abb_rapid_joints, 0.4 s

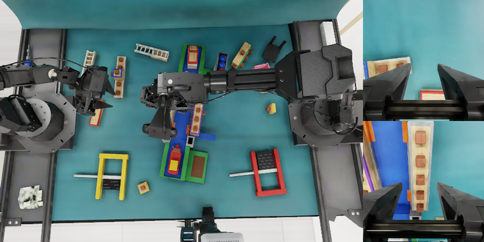R joints -4 34 -20 -3 76 -82, 38 43 98, 6 0 -100, 18 98 1, 49. L joints 33 -25 67 -41 31 75, 67 239 73, -7 -49 -87, -99 17 -1, 38. Camera -164 7 800, 21 0 -98, -2 -100 0
T_ROB_R: MoveAbsJ [-3.6,34.2,-20.2,-3.5,76.0,-81.5], vmax, fine, tool0;
T_ROB_R: g_MoveTo 49.2;
T_ROB_L: MoveAbsJ [33.2,-24.8,67.1,-40.6,30.9,75.4], vmax, fine, tool0;
T_ROB_L: g_MoveTo 37.6;

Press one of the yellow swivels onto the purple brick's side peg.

T_ROB_R: MoveAbsJ [-1.8,31.6,-25.1,-3.5,81.3,-75.1], vmax, fine, tool0;
T_ROB_R: g_MoveTo 48.9;
T_ROB_L: g_MoveTo 36.9;
